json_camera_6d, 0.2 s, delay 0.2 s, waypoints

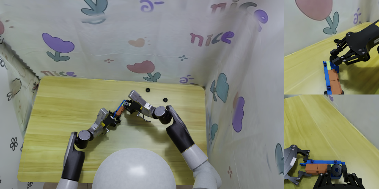R -83 52 1257, -73 -21 65, 53 -78 34, 25. L -147 119 1280, 56 -41 72, 75 61 -24, 28. Camera 1248, 1 -39 -92
{"right": {"position": [-0.083, 0.052, 1.257], "rotation": [-0.438, -0.593, -0.675, 0.527, -0.778, 0.341], "gripper": 0.025}, "left": {"position": [-0.147, 0.119, 1.280], "rotation": [0.339, -0.681, -0.649, 0.754, 0.609, -0.245], "gripper": 0.028}}

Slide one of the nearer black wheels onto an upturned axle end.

{"right": {"position": [-0.085, 0.051, 1.255], "rotation": [-0.439, -0.588, -0.679, 0.525, -0.781, 0.338], "gripper": 0.013}, "left": {"position": [-0.148, 0.119, 1.280], "rotation": [0.338, -0.685, -0.645, 0.751, 0.609, -0.254], "gripper": 0.016}}
